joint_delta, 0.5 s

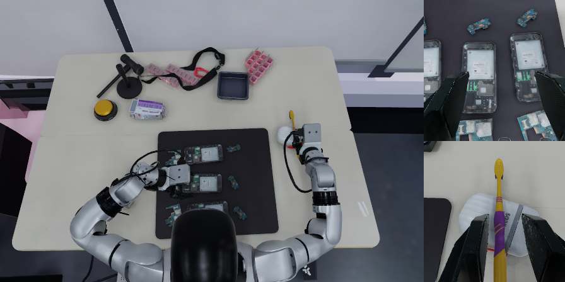R joints -28 -57 -2 8 56 52 -2, 376 -307 88, 81 1 -59, 1 -100 0, 29. L joints -52 68 -35 -29 -43 44 -56, 224 49 124, -4 -70 -71, -100 5 0, 59. Camera -1 -19 989, 38 0 -92, -5 -100 -2

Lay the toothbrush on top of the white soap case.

R547438369376625623436501 L500500500500500500500501
